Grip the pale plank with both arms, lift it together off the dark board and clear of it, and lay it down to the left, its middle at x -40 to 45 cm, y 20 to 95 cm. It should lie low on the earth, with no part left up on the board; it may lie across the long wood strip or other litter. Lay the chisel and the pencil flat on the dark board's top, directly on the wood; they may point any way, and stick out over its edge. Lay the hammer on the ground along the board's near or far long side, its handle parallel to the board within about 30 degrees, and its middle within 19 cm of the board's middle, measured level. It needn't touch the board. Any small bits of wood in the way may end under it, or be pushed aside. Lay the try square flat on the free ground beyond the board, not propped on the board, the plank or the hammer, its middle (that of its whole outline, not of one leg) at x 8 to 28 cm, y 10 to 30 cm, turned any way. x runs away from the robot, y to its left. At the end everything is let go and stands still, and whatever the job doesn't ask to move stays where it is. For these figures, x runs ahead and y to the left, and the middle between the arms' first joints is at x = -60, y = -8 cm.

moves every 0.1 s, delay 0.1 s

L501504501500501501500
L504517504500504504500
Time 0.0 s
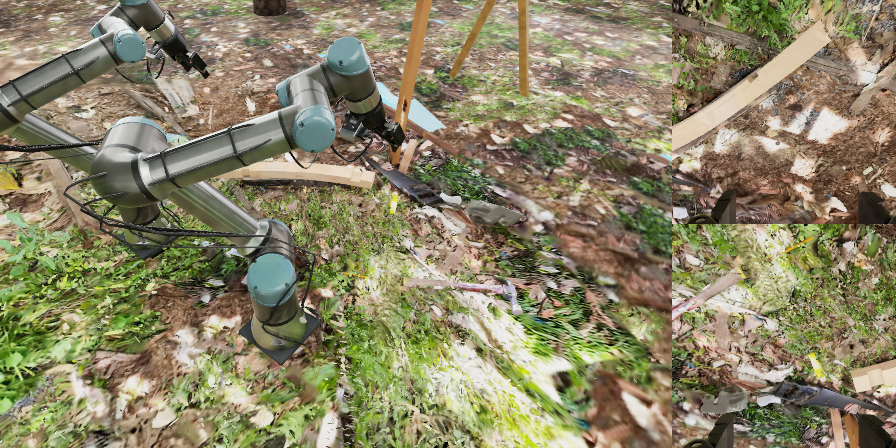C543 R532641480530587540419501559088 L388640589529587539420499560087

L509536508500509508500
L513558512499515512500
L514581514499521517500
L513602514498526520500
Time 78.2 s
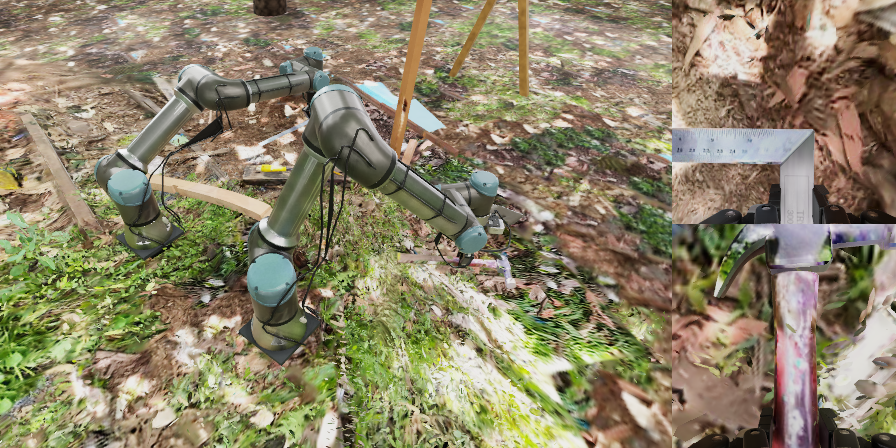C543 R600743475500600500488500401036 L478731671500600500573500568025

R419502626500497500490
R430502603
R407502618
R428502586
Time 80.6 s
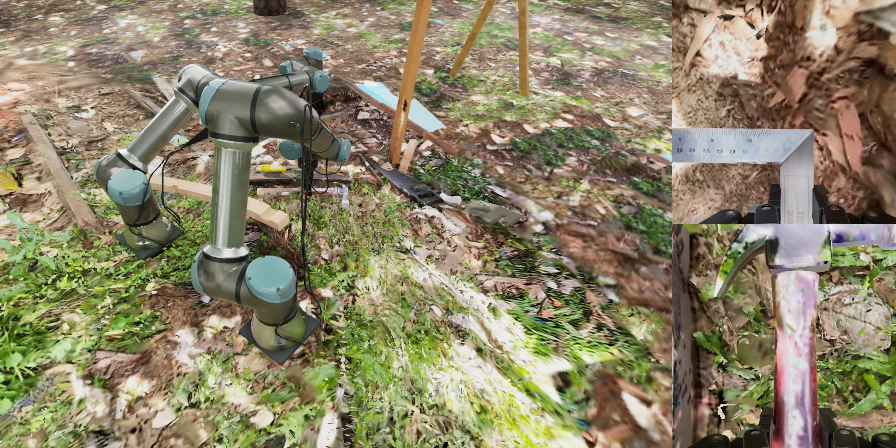C543 R476744563499600500497500400036 L478731671500600500573500568025

R498502499
R499502499
hold
hold
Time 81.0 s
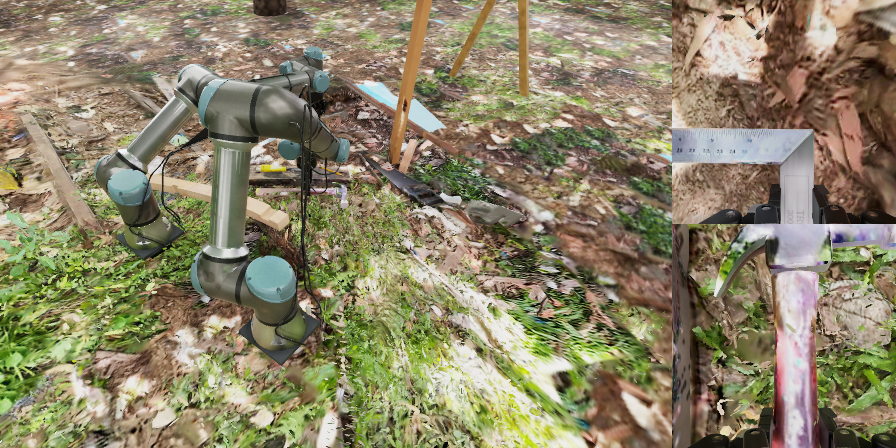C543 R475744562499600500498500400036 L478731671500600500573500568025

hold
R500505500 L500506500
R500511500 L500512500
R500516500 L500517500
R500520500 L500522500
R500521500 L500525500
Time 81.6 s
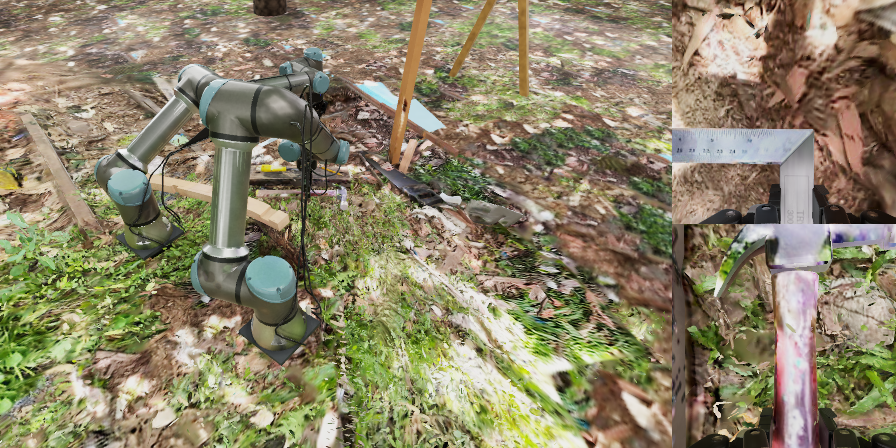C543 R475746562499600500498500400036 L478733671500600500573500568025

R500521500 L500527500
R500518500 L500527500
R500516500 L500528500
R500511500500500500520 L500528500
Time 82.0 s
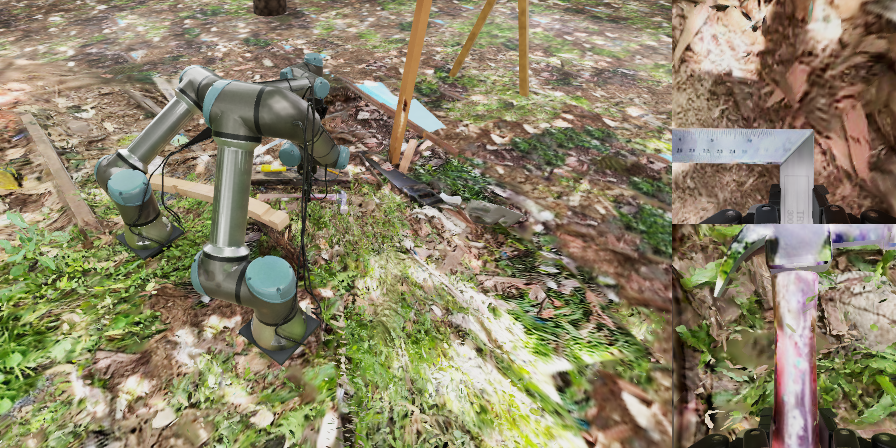C543 R475751562499600500498500400036 L478738671500600500573500568025

R500508500500500501519 L500528500
R500505499500500501520 L500528499
R500504498499500501520 L500527499
R500499498499500501519 L500527499
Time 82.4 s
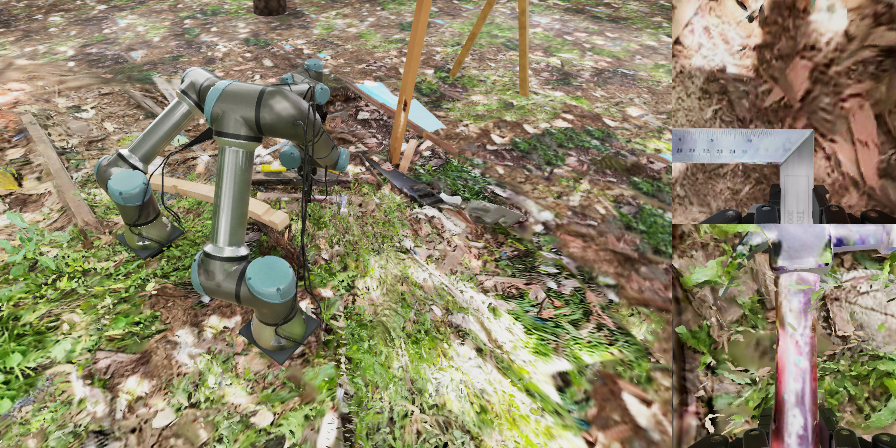C543 R475753563499600500498500400044 L479744671500600500573500568025

R501491499 L500527500
R501486500 L499527500
R501481501 L499527500
R501478501 L499524500
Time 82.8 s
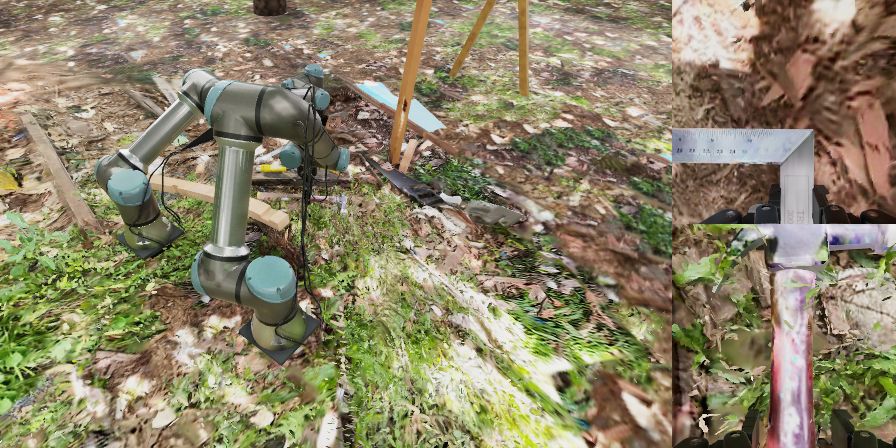C543 R475752562499600499498499400055 L479750671500600500573500568025

R501478501 L499521500
R501477501 L499515500500500500519
R501478501 L499511500500500500519
R501482501 L499507500500500500519
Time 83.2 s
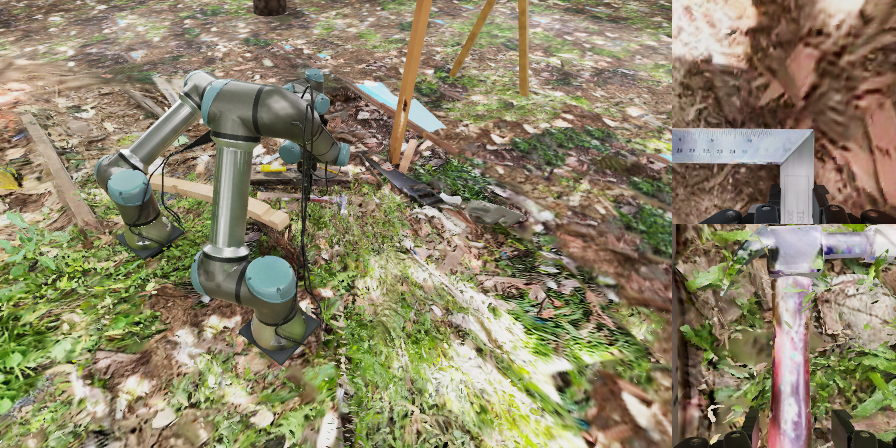C543 R475748562499600499498499400055 L479754671500600500573500568025

R501487501 L499505500500500500519
R501491501 L499504499500500501511
R501494501 L499499499
R501496502 L499495500
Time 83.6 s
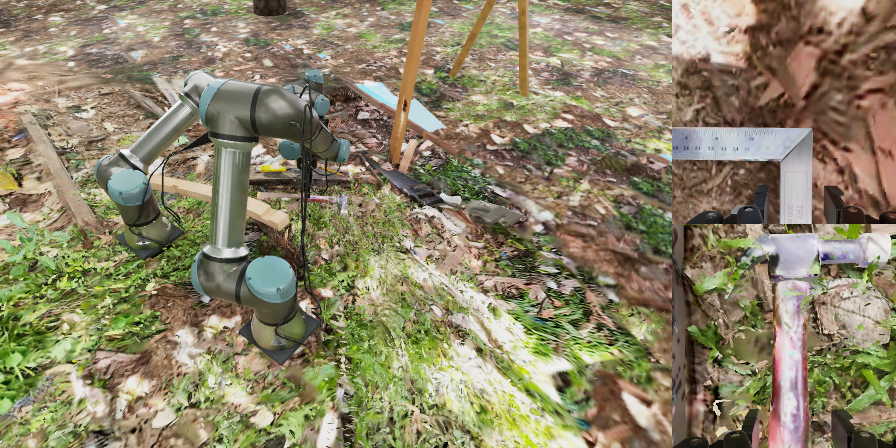C543 R475745562499600499498499400055 L479755671500600500573500568044

R500497501 L500492500
R500498501 L501489500
L501487500
L501486500
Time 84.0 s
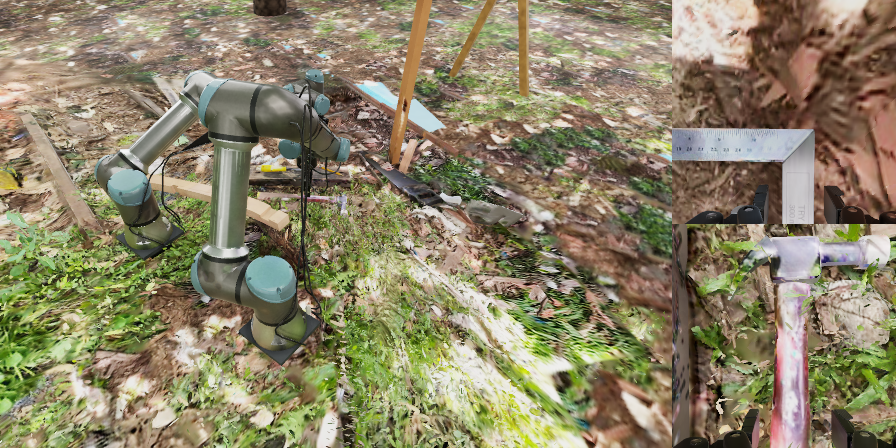C543 R475744562499600499498499400055 L478754671499600500573501568044

L501485500
L501485501
L501486501
L501487501
